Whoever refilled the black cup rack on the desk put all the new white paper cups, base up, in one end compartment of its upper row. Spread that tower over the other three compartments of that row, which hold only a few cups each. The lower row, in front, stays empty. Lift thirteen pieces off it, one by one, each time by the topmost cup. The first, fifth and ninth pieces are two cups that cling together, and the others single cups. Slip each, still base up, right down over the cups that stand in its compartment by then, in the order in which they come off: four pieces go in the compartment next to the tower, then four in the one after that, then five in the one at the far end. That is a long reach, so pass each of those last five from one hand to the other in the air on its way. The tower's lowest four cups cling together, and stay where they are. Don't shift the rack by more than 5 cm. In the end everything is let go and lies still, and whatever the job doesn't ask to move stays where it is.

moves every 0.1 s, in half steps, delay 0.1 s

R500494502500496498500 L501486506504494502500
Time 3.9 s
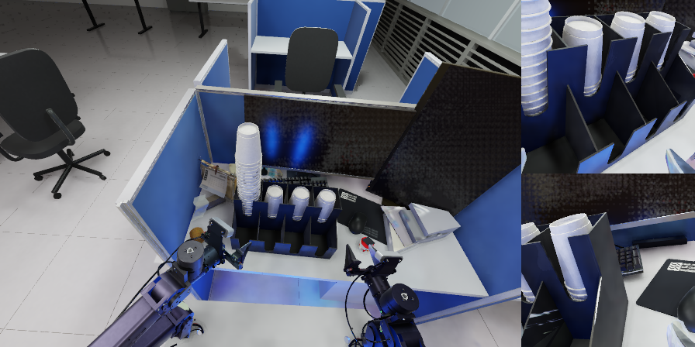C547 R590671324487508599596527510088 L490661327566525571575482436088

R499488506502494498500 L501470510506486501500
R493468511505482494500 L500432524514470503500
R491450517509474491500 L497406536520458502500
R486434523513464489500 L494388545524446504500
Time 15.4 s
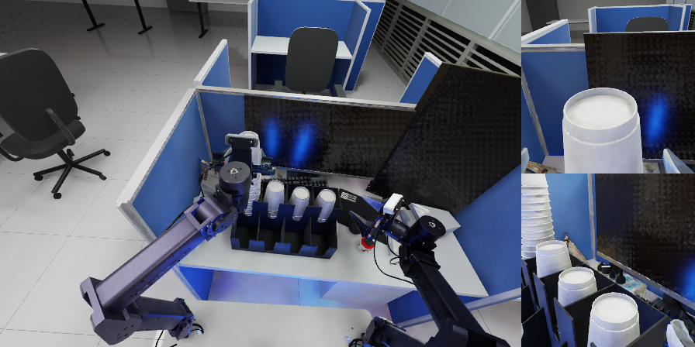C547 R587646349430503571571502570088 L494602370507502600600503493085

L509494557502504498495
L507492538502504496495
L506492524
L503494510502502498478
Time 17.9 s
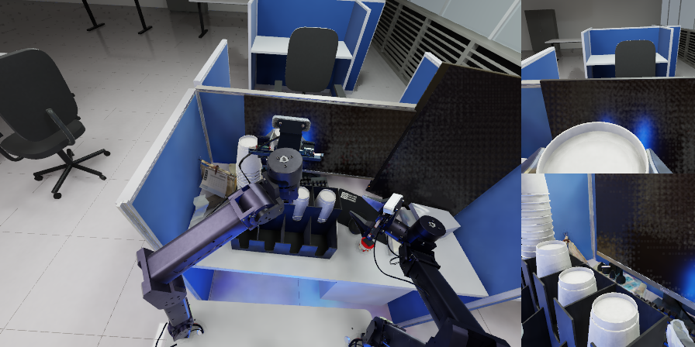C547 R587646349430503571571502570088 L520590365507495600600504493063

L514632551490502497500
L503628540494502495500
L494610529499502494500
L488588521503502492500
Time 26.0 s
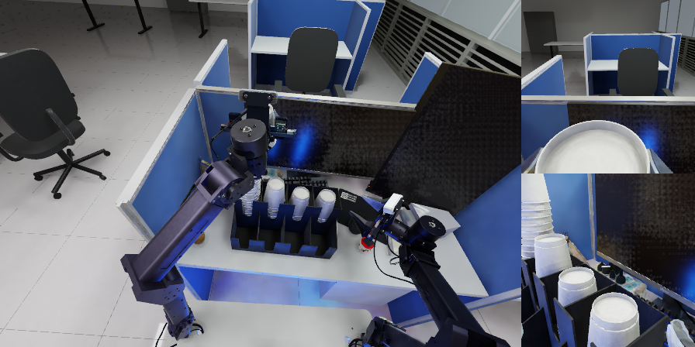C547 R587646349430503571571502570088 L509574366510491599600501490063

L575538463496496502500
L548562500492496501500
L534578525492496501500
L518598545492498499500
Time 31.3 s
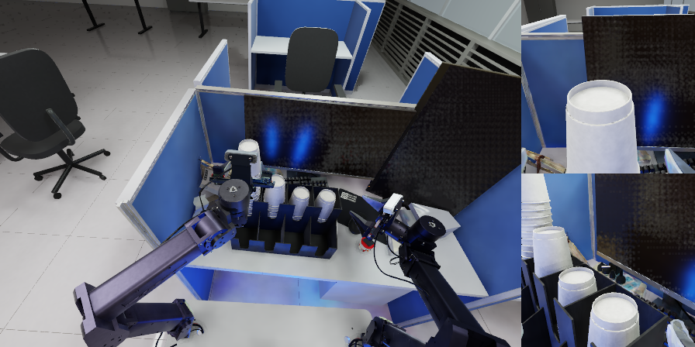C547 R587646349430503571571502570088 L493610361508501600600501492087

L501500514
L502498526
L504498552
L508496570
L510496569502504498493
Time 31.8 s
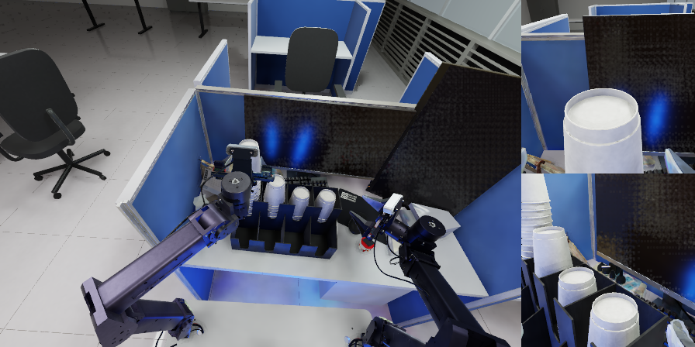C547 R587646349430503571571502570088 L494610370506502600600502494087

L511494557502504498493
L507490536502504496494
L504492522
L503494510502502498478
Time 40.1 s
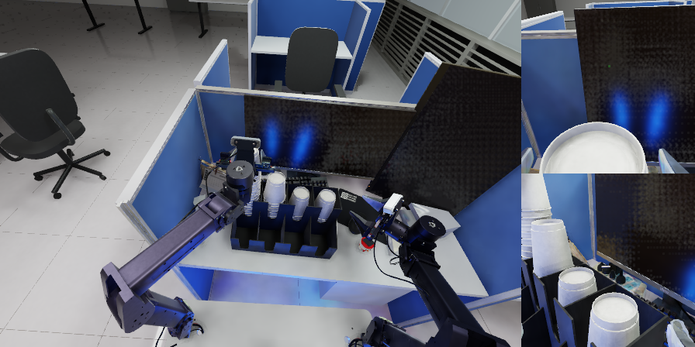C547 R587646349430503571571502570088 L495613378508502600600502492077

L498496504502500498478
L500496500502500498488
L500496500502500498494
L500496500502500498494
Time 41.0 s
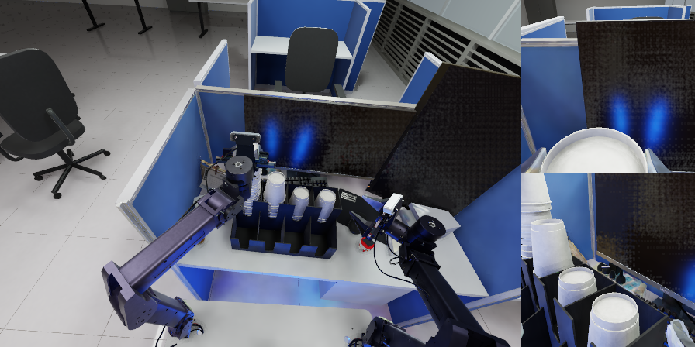C547 R587646349430503571571502570088 L495605379508500600600501492062

L499390494
L502394496
L525432488494500504500
L550464476492500505500
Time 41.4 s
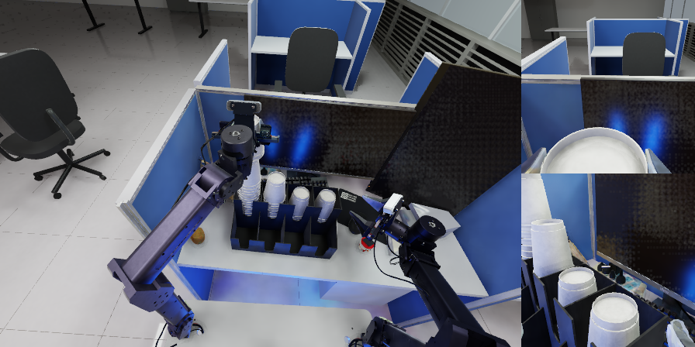C547 R587646349430503571571502570088 L496582378508497600600499492062

L585494465492500505500
L601510457494498504500
L612536466496498504500
L611552481
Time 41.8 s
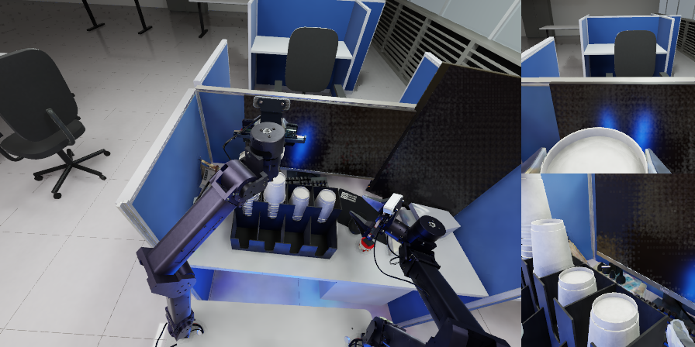C547 R587646349430503571571502570088 L516583370510500599599501490062

L608566499
L603574509
L598580514
L596584514
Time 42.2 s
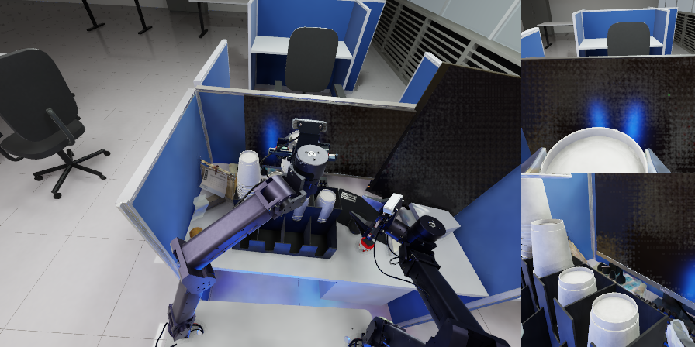C547 R587646349430503571571502570088 L538598371509501600600503491062

L563598513
L533614511
L505600508502496496500
L486572505503496490500
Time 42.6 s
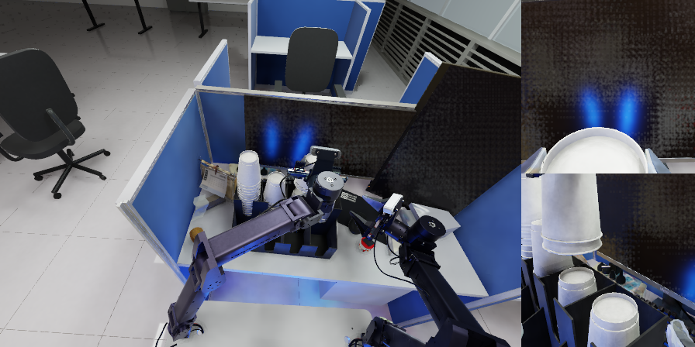C547 R587646349430503571571502570088 L548622373510503599599506490062

L480538504503498490500
L484520501503498492500
L490502499501500494500
L494494499
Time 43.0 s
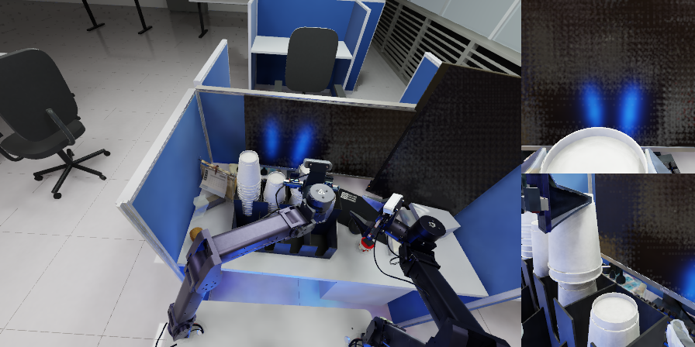C547 R587646349430503571571502570088 L546630374508502600600503492062

L496490496
L496492496
L496492496
L496492498
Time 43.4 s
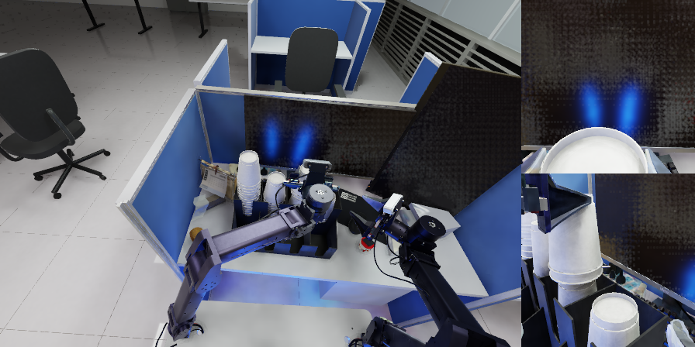C547 R587646349430503571571502570088 L546629374508502600600502491062

L496494498
hold
hold
hold
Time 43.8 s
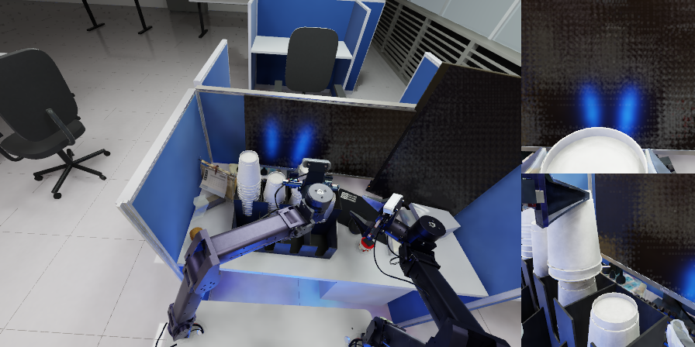C547 R587646349430503571571502570088 L545628374508501600600501491062

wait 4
L500514500
L500526498
L502548498
L500560500504498498500
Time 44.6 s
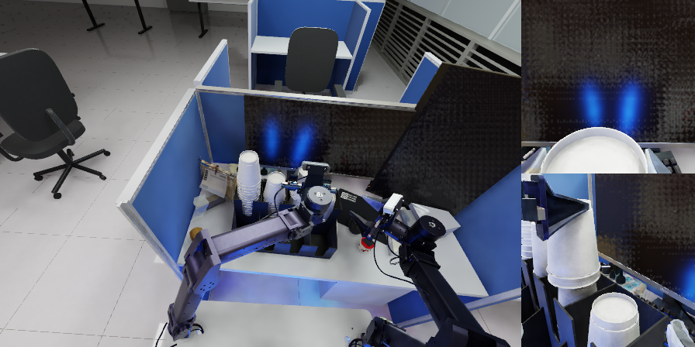C547 R587646349430503571571502570088 L545634374508503600600503491062

L502570502
L502574504
L504572504
L504564504
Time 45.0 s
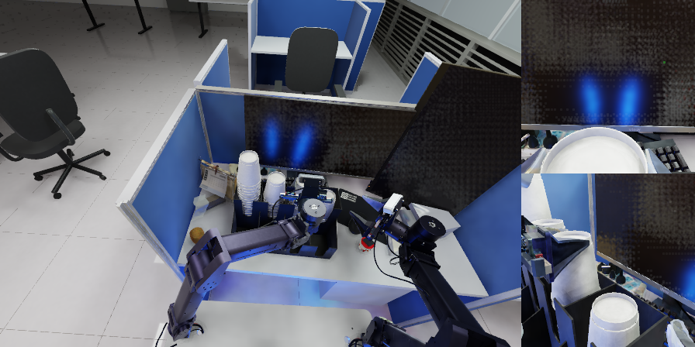C547 R587646349430503571571502570088 L545648373508502600600502492062

L502542504
L500528504
L500514504500500500516
L502508502500500500516
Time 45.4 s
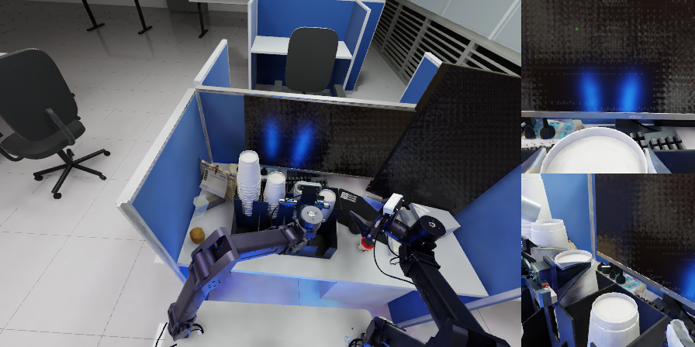C547 R587646349430503571571502570088 L545653374508501600600501492066

L501500488500500502511
L500494472
L495472436
L492452408
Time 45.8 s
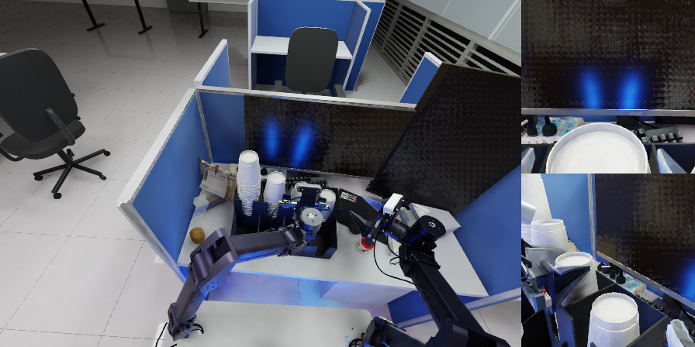C547 R587646349430503571571502570088 L545652369508501600600502492077

L469444416
L443450439
L408454478
L392452501
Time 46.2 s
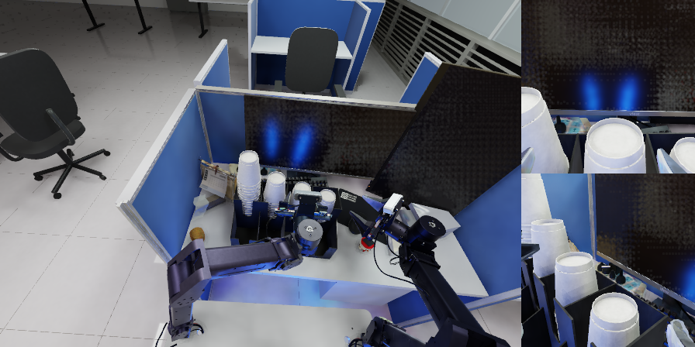C547 R587646349430503571571502570088 L535640355508500600600500492077

L385452516500500504506
L387456516500502504506
L393458515499502506506
L395458515499502506500
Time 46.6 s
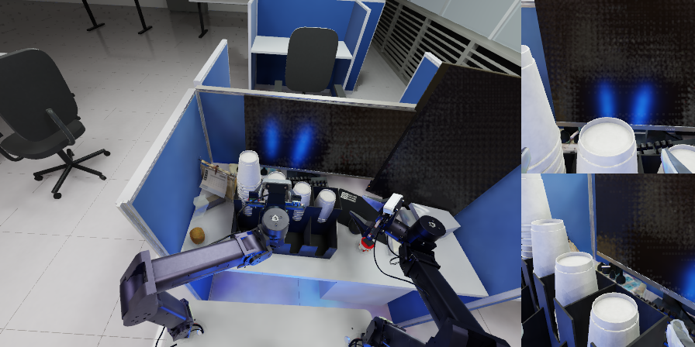C547 R587646349430503571571502570088 L511629358507499600600499493084

L409468512499502506500
L423476511499502506500
L455488508497504506500
L472496506496504504500
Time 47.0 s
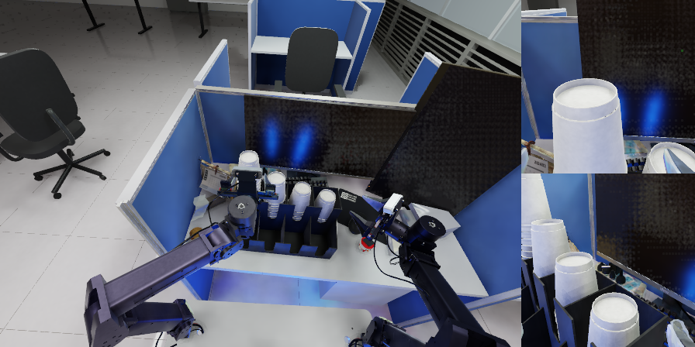C547 R587646349430503571571502570088 L494621360506499600600500494085

L492502505496504504500
L500502504
L506504503
L504502504
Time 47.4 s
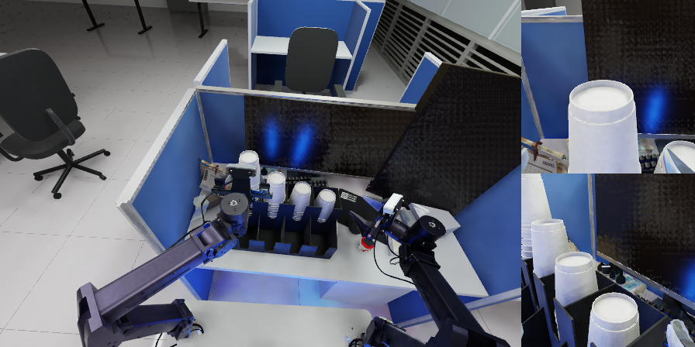C547 R587646349430503571571502570088 L493622360508501600600501492085

L504502504
L504502504
L504502504
hold
hold
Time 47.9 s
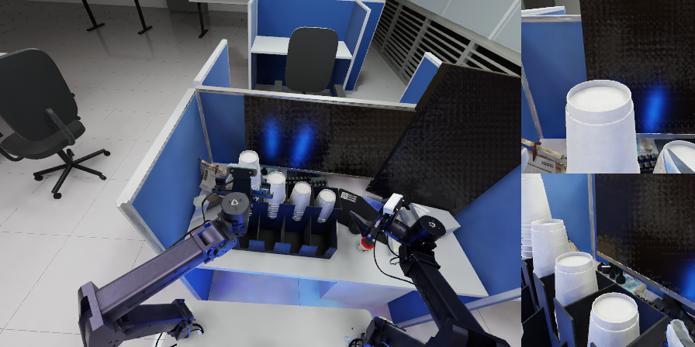C547 R587646349430503571571502570088 L494622361508501600600502492085

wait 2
L501500514
L500500526
L504498552
L506494570
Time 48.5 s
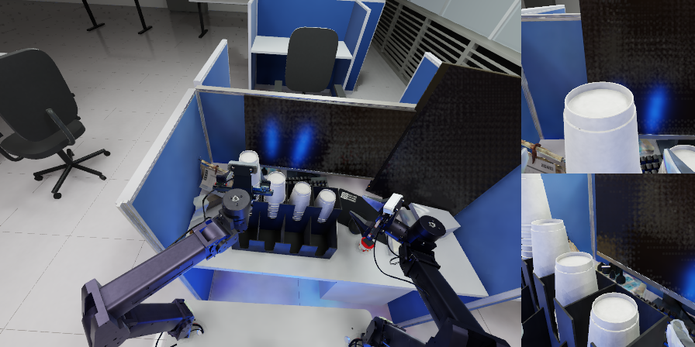C547 R587646349430503571571502570088 L494622366508502600600502492085

L508494568502500498495
L507494556502500498495
L505492536504502498495
L504492524
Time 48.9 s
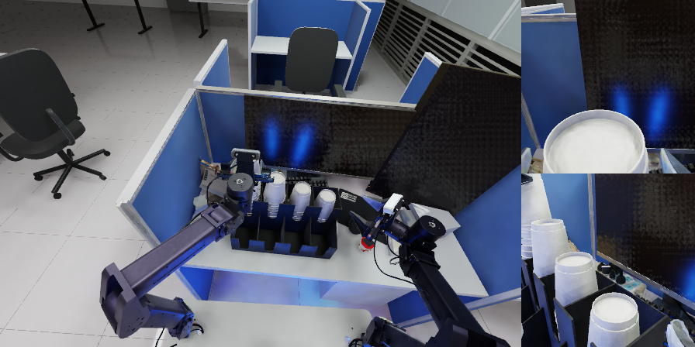C547 R587646349430503571571502570088 L495622378508502600600503492080

L503492510504502498478
L500492502502500498479
L500494500502500498488
L500496500502500498494
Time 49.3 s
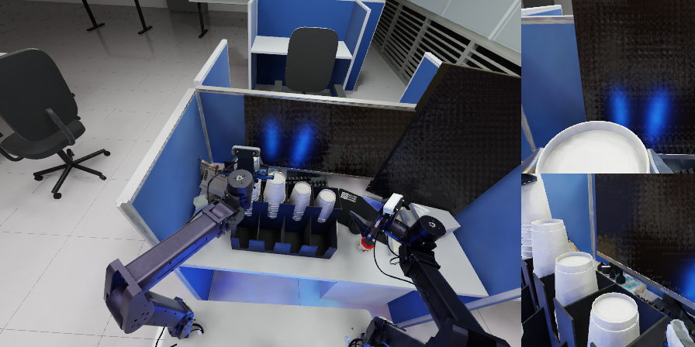C547 R587646349430503571571502570088 L495622379508501600600502492064

L500496500502500500494
L500496500502500500495
L500482498500500500505
L500466496
L499428494
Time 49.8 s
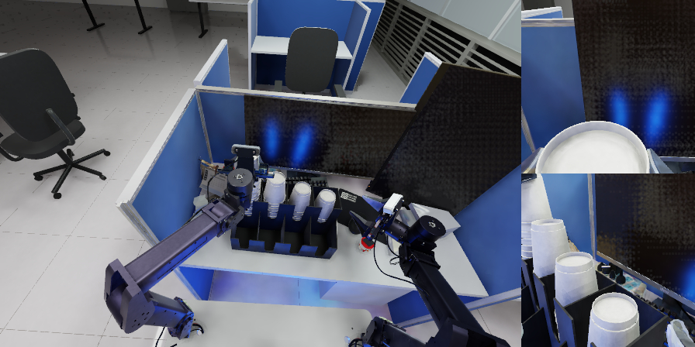C547 R587646349430503571571502570088 L495618379508500600600501492063

L499404494
L500390496
L502396498
L532432493494498504500
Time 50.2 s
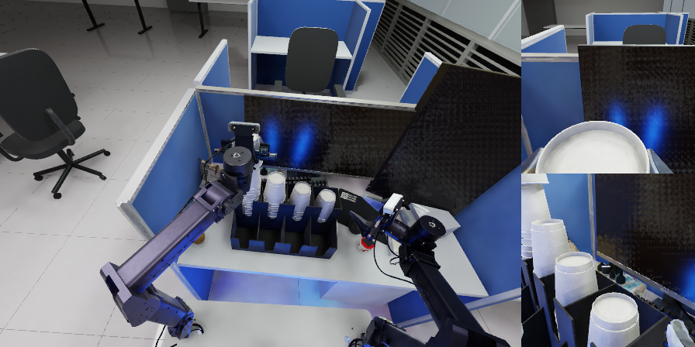C547 R587646349430503571571502570088 L495595379508498600600500492063

L559464485494498504500
L595498480494500504500
L610512477496498504500
L619532480
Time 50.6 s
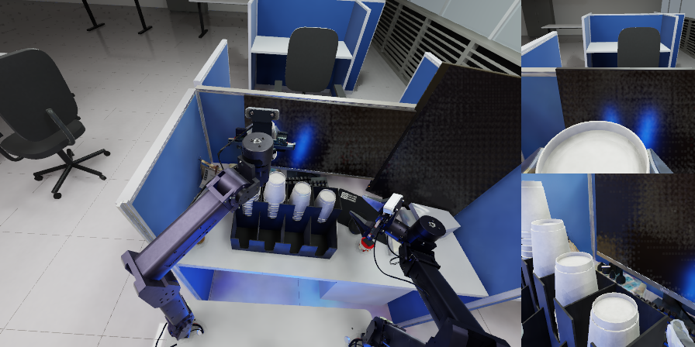C547 R587646349430503571571502570088 L512590375509500600600501491063

L619548486
L612560494
L608566499
L593576502
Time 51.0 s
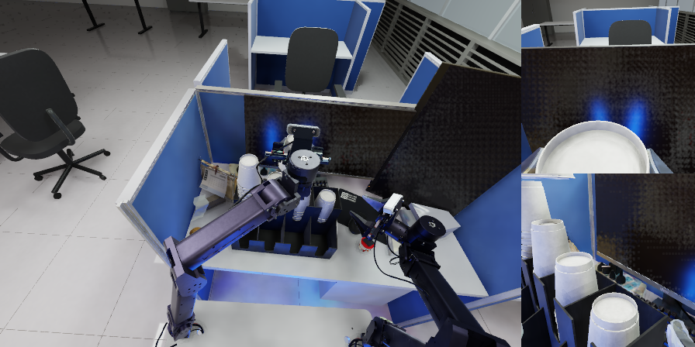C547 R587646349430503571571502570088 L536602373509501600600503491063

L582586501
L542588502
L512588503500498498500
L492558503
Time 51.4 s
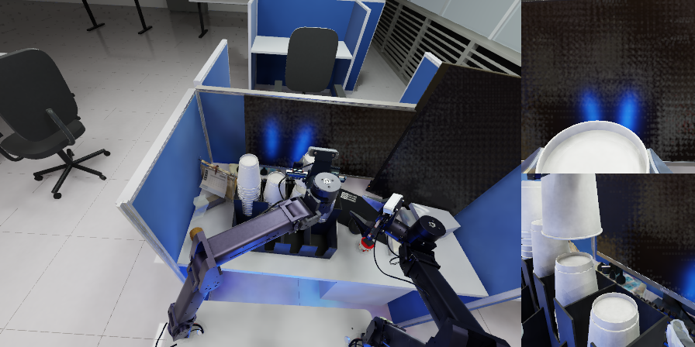C547 R587646349430503571571502570088 L547623373509502600599505491063

L484524501501498492500
L486498497503498492500
L492492497
L496492498
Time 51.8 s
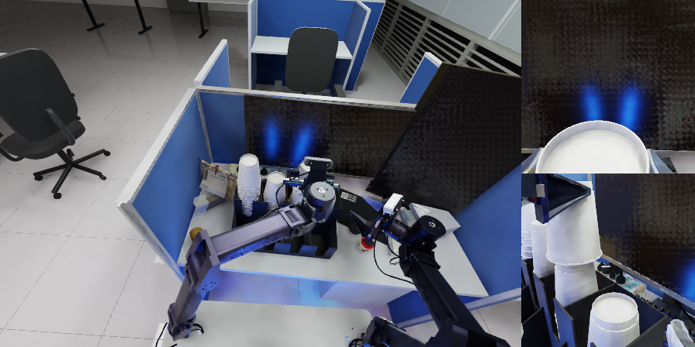C547 R587646349430503571571502570088 L546626374508501600600503492063

L496492498
L494492499
L496492496
L496494498
L496496498
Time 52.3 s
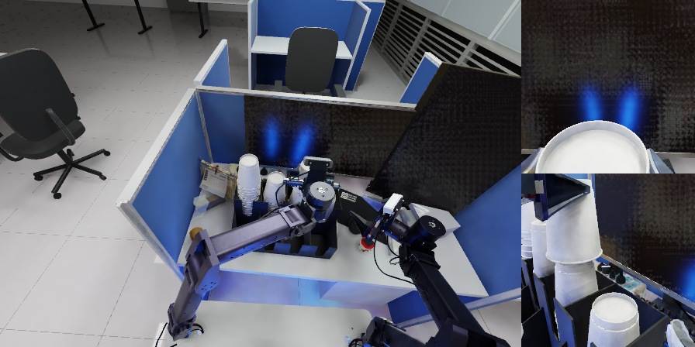C547 R587646349430503571571502570088 L545626374508501600600502492063

hold
hold
hold
hold
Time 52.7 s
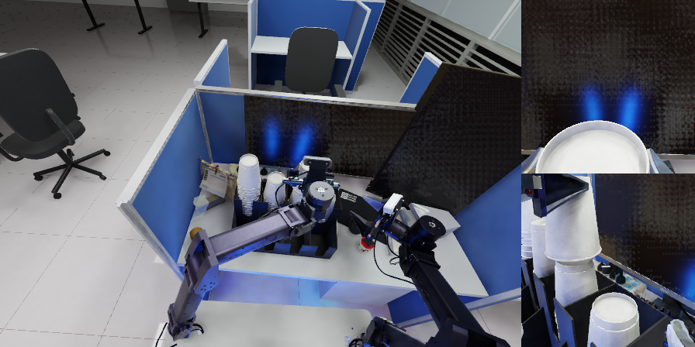C547 R587646349430503571571502570088 L545625374508501600600502492063

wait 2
L500514500
L500528500
L502552502
L502564502
L502572500
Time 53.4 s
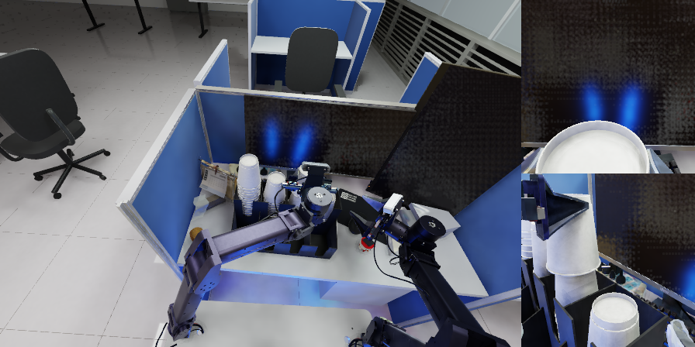C547 R587646349430503571571502570088 L545634373508501600600503492063

L502574502
L504572504
L506568505
L506548503
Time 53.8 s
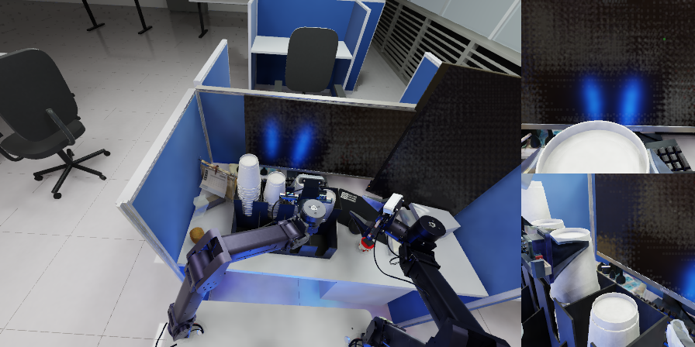C547 R587646349430503571571502570088 L545647373507501600600502493063

L504532504
L504516504500502500515
L504512504498502500515
L502504482498502502510
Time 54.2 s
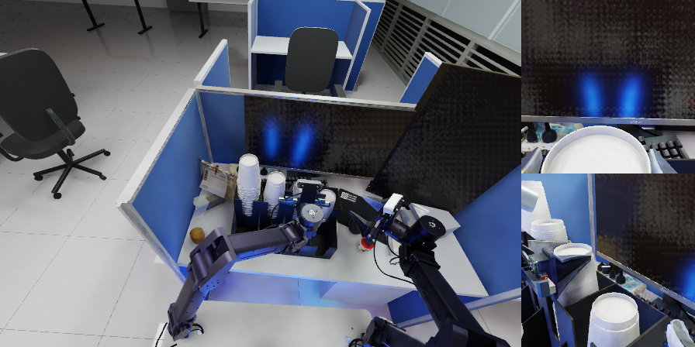C547 R587646349430503571571502570088 L545650374507500600600501493076

L501496462
L492476424
L485458397
L449452420
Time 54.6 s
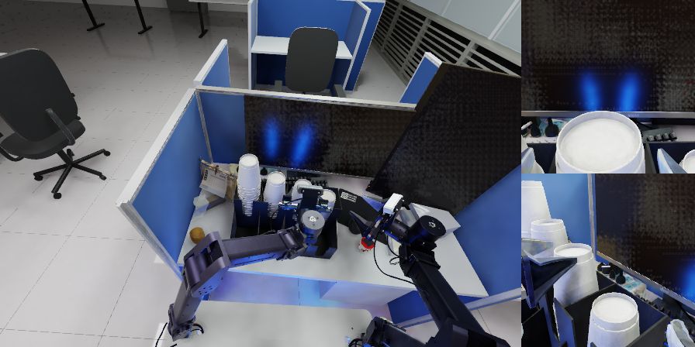C547 R587646349430503571571502570088 L543646361508501600600501492077

L414454459
L381458498498496504505
L370458511500498504505
L371462517500502504506
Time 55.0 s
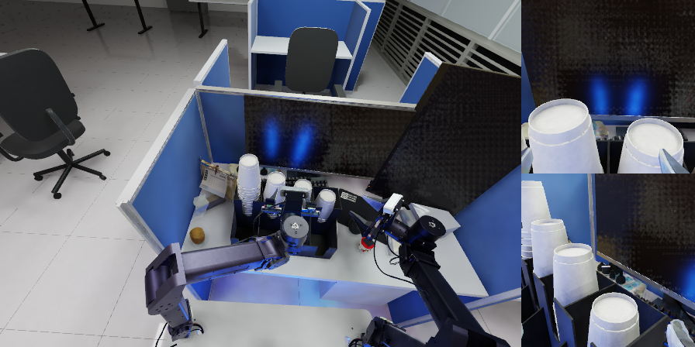C547 R587646349430503571571502570088 L522635357506500600600500494082

L375462519498504504500
L391468515499504506500
L405476514497504506500
L441490509497506506500
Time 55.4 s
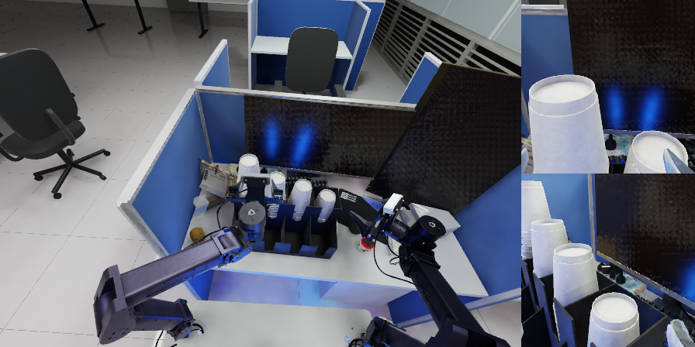C547 R587646349430503571571502570088 L498626360506499600600499494085

L466498507497506506500
L492508505497504506500
L502510504496502504500
L506510503496502504500
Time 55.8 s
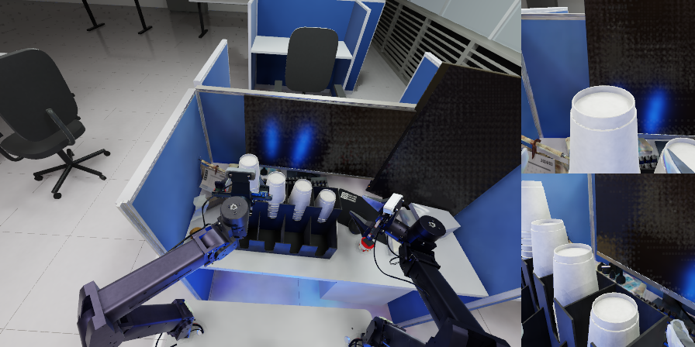C547 R587646349430503571571502570088 L493624360507499600600500493085

L506510503
L506508501
L506506501
L506506501
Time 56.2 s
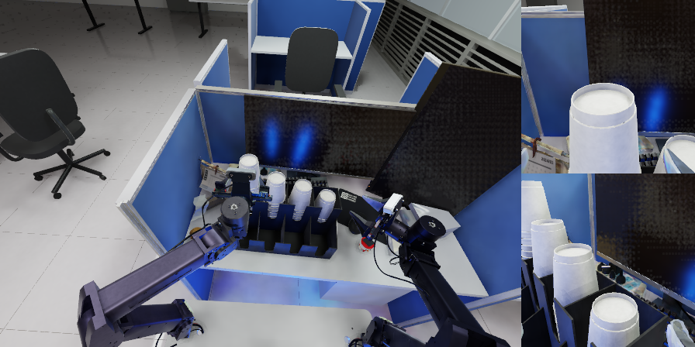C547 R587646349430503571571502570088 L493625361507500600600501493085

L504504502
hold
hold
hold
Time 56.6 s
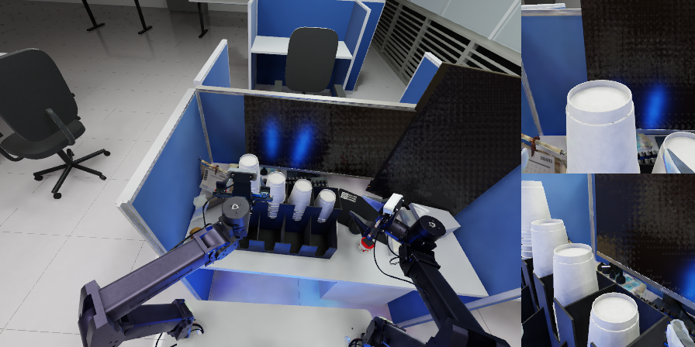C547 R587646349430503571571502570088 L494626361508501600600501492085

L501498514
L502498528
L504498552
L506496570
L506494568502502498495
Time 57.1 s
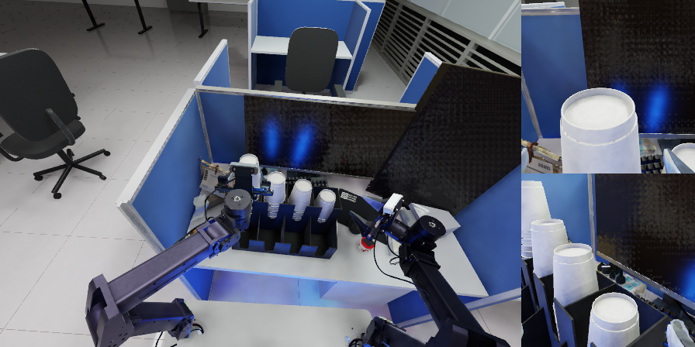C547 R587646349430503571571502570088 L494626370507502600600502493085

L505494558502502498495
L503492538502502498495
L502492524
L501494510502500498478
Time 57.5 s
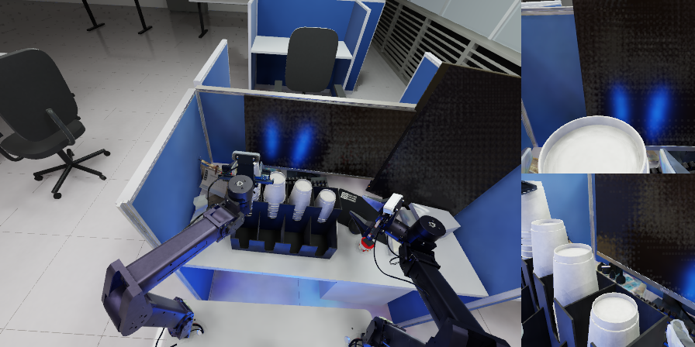C547 R587646349430503571571502570088 L495626378509502600600502491079

L500496504502500498479
L498496500502500498488
L498496500502500498495
L498496500502500498495
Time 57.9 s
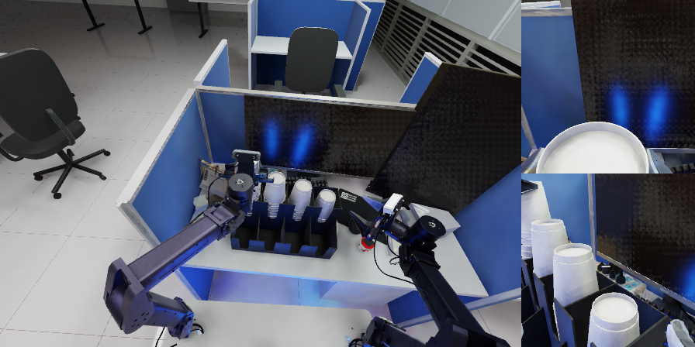C547 R587646349430503571571502570088 L495626379509502600600502491063

L498496500502498498495
L498478498502500498505
L498462496
L500422496
L500392496
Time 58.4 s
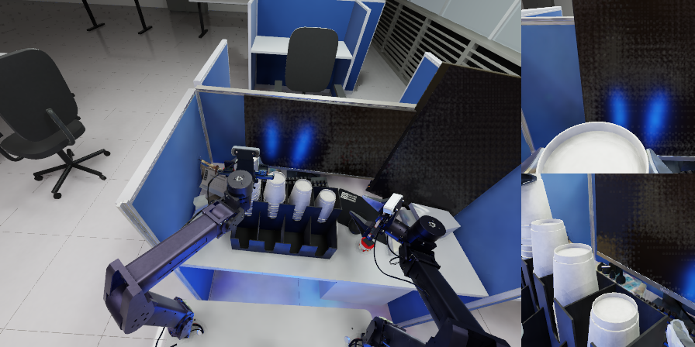C547 R587646349430503571571502570088 L495618379509500600600501491063

L504382496
L510396495494498504500
L543442490493498507500
L573476484495498506500
